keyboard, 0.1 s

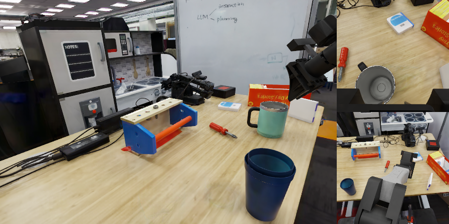R 418 199 593, -31 71 64, 90 1 43, 35. Camera 342, -2 36 93, 100 5 0

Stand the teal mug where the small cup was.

-
